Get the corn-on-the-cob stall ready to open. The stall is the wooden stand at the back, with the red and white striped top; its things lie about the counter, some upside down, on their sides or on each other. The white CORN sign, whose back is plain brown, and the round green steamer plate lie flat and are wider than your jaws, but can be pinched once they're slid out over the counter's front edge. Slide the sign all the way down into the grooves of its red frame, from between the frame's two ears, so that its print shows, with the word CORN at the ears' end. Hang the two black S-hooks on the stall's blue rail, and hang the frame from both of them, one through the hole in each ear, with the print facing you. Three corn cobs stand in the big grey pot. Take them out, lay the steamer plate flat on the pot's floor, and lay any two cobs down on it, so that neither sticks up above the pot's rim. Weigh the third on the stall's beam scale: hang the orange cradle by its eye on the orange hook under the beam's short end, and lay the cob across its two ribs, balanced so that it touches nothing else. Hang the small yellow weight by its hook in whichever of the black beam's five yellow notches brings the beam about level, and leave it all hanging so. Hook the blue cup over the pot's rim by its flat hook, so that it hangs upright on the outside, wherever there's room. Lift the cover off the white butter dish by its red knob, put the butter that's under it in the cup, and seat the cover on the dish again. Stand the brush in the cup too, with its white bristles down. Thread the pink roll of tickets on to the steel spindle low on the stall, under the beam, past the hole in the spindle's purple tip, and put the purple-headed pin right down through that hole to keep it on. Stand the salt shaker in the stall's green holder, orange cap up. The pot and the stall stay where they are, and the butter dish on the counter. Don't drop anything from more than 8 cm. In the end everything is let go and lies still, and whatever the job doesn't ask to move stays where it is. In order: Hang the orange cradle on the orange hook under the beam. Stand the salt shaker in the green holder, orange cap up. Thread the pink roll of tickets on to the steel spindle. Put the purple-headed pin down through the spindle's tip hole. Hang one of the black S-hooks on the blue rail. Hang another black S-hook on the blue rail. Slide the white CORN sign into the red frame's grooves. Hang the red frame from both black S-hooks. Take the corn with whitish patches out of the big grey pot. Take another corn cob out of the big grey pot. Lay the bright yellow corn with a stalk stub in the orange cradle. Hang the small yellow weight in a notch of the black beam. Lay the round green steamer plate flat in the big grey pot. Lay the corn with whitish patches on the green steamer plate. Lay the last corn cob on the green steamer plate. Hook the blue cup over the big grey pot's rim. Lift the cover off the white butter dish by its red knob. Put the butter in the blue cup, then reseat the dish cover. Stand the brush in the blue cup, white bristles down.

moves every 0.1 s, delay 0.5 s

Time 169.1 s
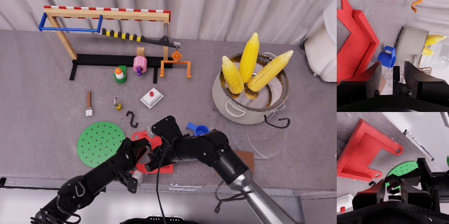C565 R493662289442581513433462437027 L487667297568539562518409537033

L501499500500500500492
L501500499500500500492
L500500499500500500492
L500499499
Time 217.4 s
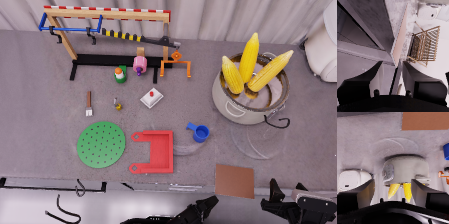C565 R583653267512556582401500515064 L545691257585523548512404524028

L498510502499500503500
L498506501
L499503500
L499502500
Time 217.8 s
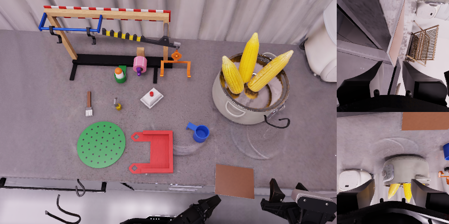C565 R583653267512556582401500515064 L545692257585524548513404524028

hold
hold
hold
L508501506
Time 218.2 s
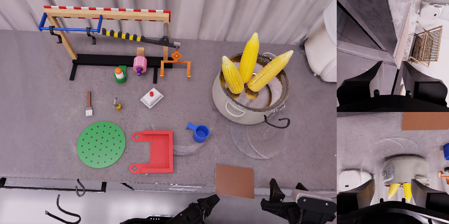C565 R583653267512556582401500515064 L545694257584526548515404525028

L517501513
L523499516
L524496515
L519495511
L514495507
L508494504
L505493502
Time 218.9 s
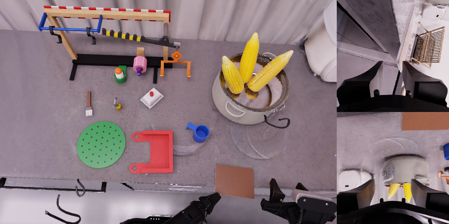C565 R583653267512556582401500515064 L548696260583527548516405526028

L504483502502500499483
L505474503502500499483
L504471504501500499488
L503469503
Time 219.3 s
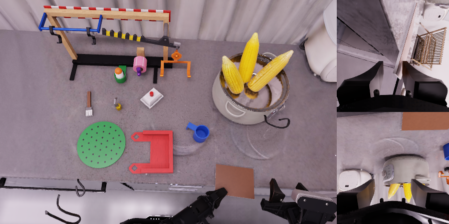C565 R583653267512556582401500515064 L552697263583528548517405526028

L503471503
L502478502
L502482502500499498493
L502483502501499498493
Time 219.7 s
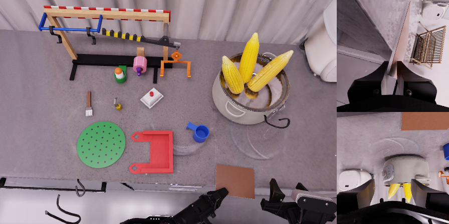C565 R583653267512556582401500515064 L553694264584528547518405525012

L501489500
L501494499
L501495499
L501494499
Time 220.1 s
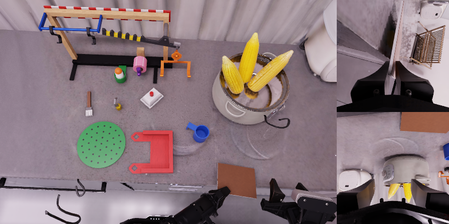C565 R583653267512556582401500515064 L554689264584528547518405525006

L500495499
L500496499
L500497500
L500498500
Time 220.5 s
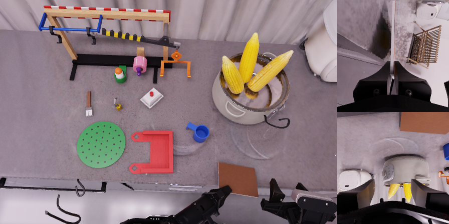C565 R583653267512556582401500515064 L554687265584526548517404523004

hold
hold
hold
hold
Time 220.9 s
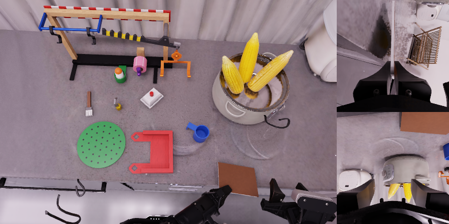C565 R583653267512556582401500515064 L554686265583527548517405525004

hold
R513500497501507500500 L500494500
R527500494501514500500 L499489500
R533500491501518501500 L499480500
R531500490500517501500 L498472501499499499497
R525502490500515501500 L494469506496498495497
R521502489500513501500 L491470510494497492497
R520502489500513502500 L481472517486495485497
R521502488500513501500 L471475522479493480497
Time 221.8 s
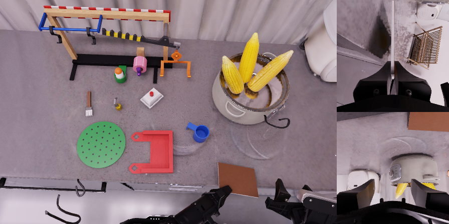C565 R588652266521555581403501525064 L554685265583528548518405525004

R519502488500512501500 L464480522474493477497
R518502487500512501500 L462483520473493476497
R517502487500512501500 L463486517472494476497
R517502486500511502500 L464486515472494476497
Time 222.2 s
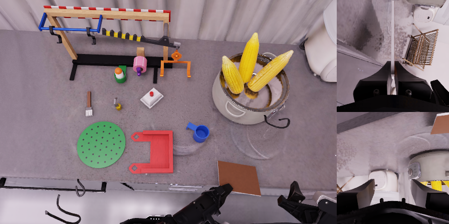C565 R597652262535555576409500542064 L552676266583527548512406532004

R516502486500512502500 L465485514473495476497
R515502486500511501500 L466485514473495476497
R507502492501506502500 L468486514473496476497
R504502495500504501500 L469486514473496476497
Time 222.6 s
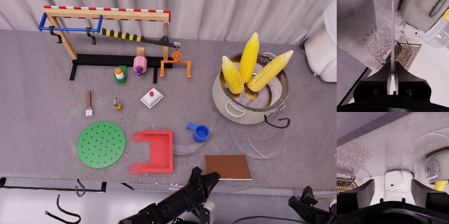C565 R605652258548555569417500556064 L539669274584523550484423562004

R499502499 L470487514473496476497
R497503501 L471488513473497477497
R498502501 L471489512473497478497
R498501501 L471490510473497479497
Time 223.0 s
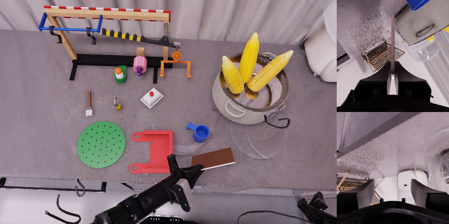C565 R611652253556554562426500567064 L528663279584520551463453580004

L475494507476497483497
L479497505479498486497
L489500503487499491497
L496502502493500495497
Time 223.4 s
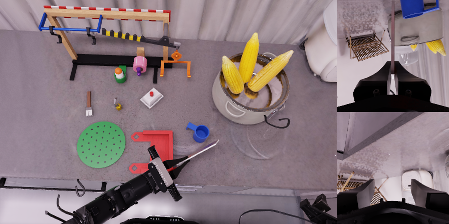C565 R611652252557555561427500568064 L518658284584517551451485586004

L500503501497500497497
L502504501
L502504502
L502504502
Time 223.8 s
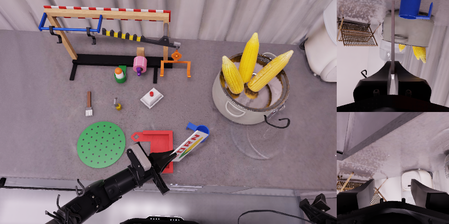C565 R610652253556555562427499568064 L508654288584516552446517582004

L502504503
L501505503
L500506502
L500504501
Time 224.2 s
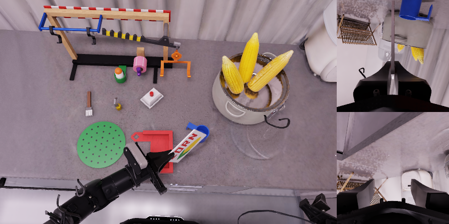C565 R610652253556555562427499568064 L508654287584516551446519582004

hold
hold
hold
hold
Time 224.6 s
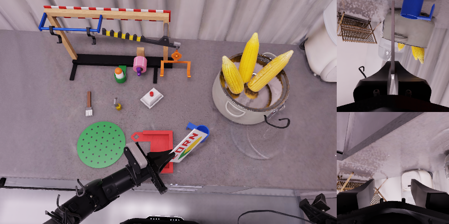C565 R610652253556555562427499568064 L509654287585515551447521582004

R498497506502498503500 L496500507505498511497
R496493513503496506500 L492500514509496521497
R494491518504495508493 L486500522512493531497
R493490521505494509493 L482496525514492534497
R491490522505494511492 L479495528515490535497
R489490523505494511500 L479496528514490536497
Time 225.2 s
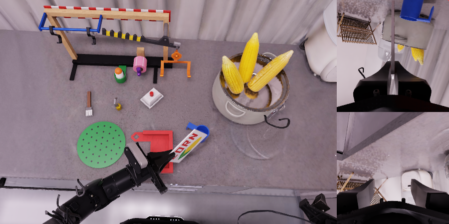C565 R610652253556555562426499568064 L509655288584516551446520582004

R486488528505493513494 L481496529513489537497
R484488531505492515500 L482497530512488537497
R480486536504491518494 L483498530513488537497
R474485540504490520500 L482495529513487537497
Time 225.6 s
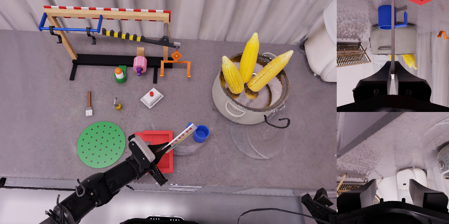C565 R609649258549556567424491564056 L505657296571535560439488579004

R464483547503489523494 L483490525513487532497
R456483550503488525500 L482486521512487527497
R449484550501488526494 L482487514509490518497
R445485547499487526495 L482487509507492512497
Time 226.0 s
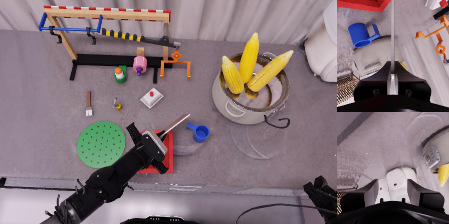C565 R606646267538557573421479558049 L502657304554547570442460571004

R439487543496488525494 L483488507506494508497
R435489539495488524500 L484488506506495507497
R431490533494488523494 L485488506506495507497
R430490528493489522495 L484488506506495507497
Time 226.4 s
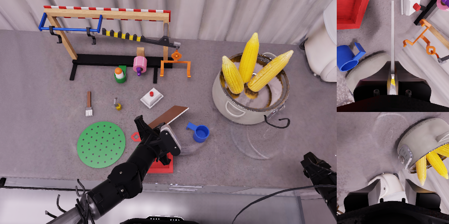C565 R597641283515561578422458547042 L502658310534552578452438562004

R428491521491489520500 L486489505505495506497
R426492516491489519500 L488492503503495504497
R425493509490489518500 L491494501502496502497
R424493505489490517500 L494496500
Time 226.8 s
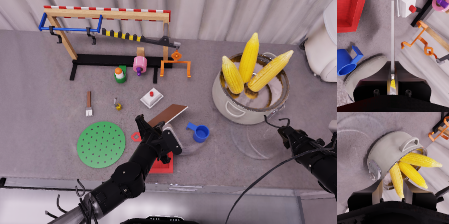C565 R579639300489564576431440540035 L501658311532552579453436561004

R423493499488490516500 L497497500
R424494494488490515500 L498498500
R427495489488490513500
R430496486488491512500
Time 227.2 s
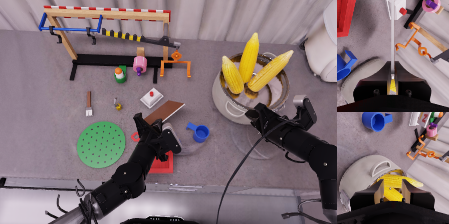C565 R557640311467567567440431540031 L499656313527550582455431557004

R439495483489492510500
R447493481490493509500
R460489480493494507500
R469486480495495506500
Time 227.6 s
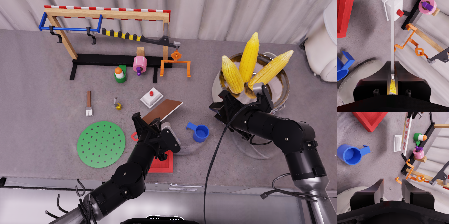C565 R532643316451569554447428545031 L498656313525550583455430555004

R482482482498496505500
R491480484499496504500
R497478485501497504500
R499477485501497503500
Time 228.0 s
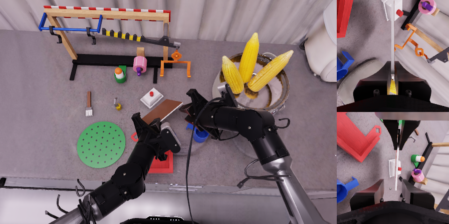C565 R511649316442571540451431553031 L498655313525549583454430555004

R500477485502497503500
R500477485502497503500
R500480487502497503500
R500485491502498502500
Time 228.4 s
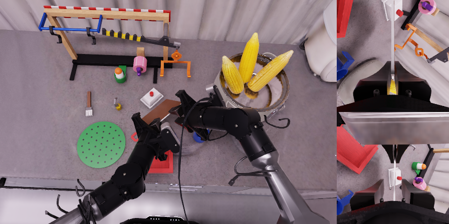C565 R506650315441571537452432554031 L498655313525549583455430555004

R501493496
R501498499
hold
hold
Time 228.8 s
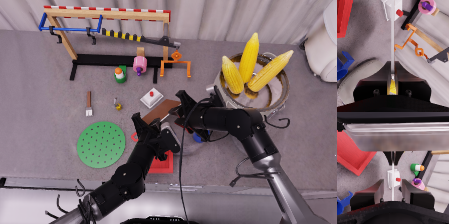C565 R506647313439570536452431554031 L498655313525549583455430555004

hold
R496511507499501500500
R493519511
R492519512498501500500
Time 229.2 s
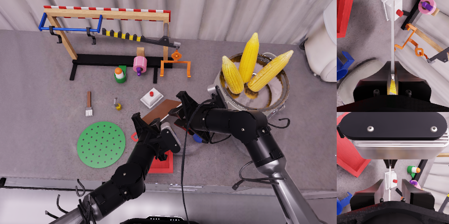C565 R506644311437569536452429552031 L498655313525549583455430555004

R490521512
R489519510
R489515509500501500500
R490512507
R491510506
R492510505
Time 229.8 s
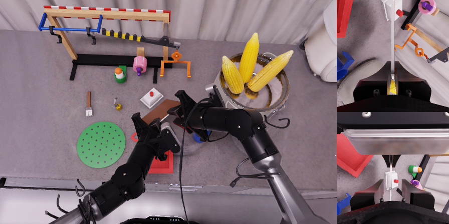C565 R505648314438570536452430553031 L498655313525549583454430555004

R491509504
R491508503
R492507503
R493506503
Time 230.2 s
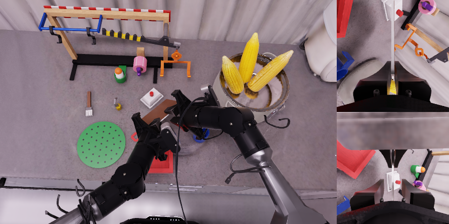C565 R503652316438570536453430554031 L498655313525549583454430555004

R495504502
R496502502
R496501501
R497501501
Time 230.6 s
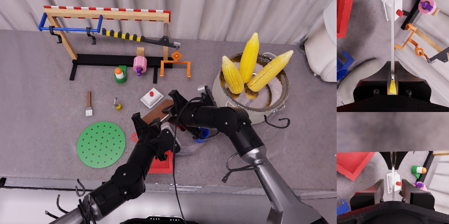C565 R501655317438570536453431554031 L498655313525549583455430555004

R497501501
R498501501
R498501501500500500470
R499500500500500500470
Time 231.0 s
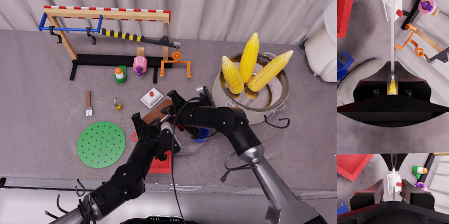C565 R500656318438570536453431555031 L498655313525549583455430555004

R500500500500500500485
hold
hold
hold
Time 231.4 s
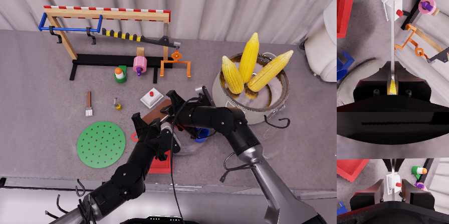C565 R500656318438570536453430554024 L498655313525549583455430555004

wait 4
L500500500500500500516
L500500500500500500516
L500500500500500500511
hold
hold
hold
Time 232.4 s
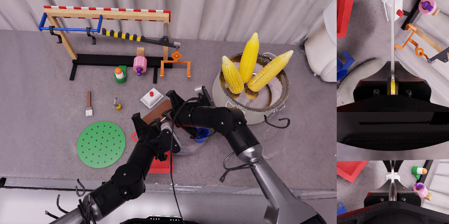C565 R499656318438570536453430554004 L498655313525549583455430555008

L498495492
L496491483
L494488476
L495489473
L495493476
L496496480
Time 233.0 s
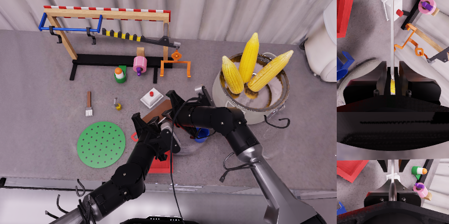C565 R499656318438570536453430554004 L497655313525549583454430555018

L498501488
L501505494
L502507497
L503507497
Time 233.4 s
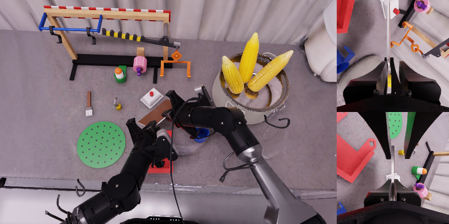C565 R499656318438570536453430554004 L495649306526548584454430554018

L503507498
L503507498
L502506499
L502505499
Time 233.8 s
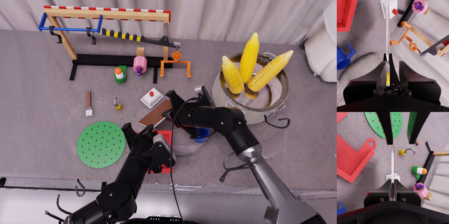C565 R499656318438570536453430554004 L494647303525548584453430554018

L502504500
L501503500
L501502500
L501502501
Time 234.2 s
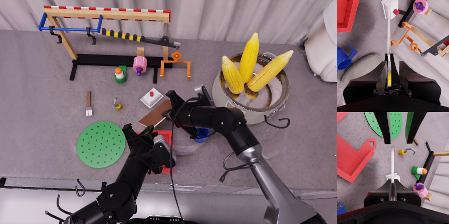C565 R499656318438570536453430554004 L494647302525548584454430554018

L501502501
hold
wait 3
R512497502501503497498 L499507500492492491512
R525495503503505495498 L499514500483484482512
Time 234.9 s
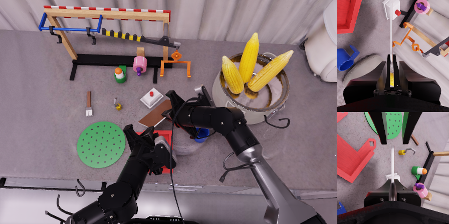C565 R499656318438570536453430554004 L494649302525549583455430555018

R539491499504507492498 L500520499477477475516
R549488496506508489498 L502521497474473472511
R554486485507508486498 L503521494473472472505
R556486476508507483498 L505521492473472472500
R557488467508506481498 L506519491473471473500
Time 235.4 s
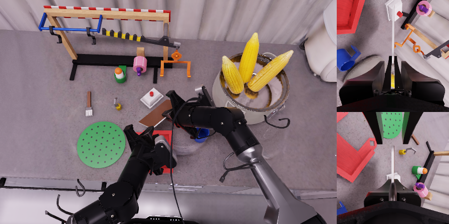C565 R501656318440571537452431554004 L495651302524554581447437557029

R557491463508505480498 L506518490473470473500
R558494463508506479498 L506515490473470474500
R558497464508506478498 L506514489473470475500
R555499468508506480498 L507512488473469475500
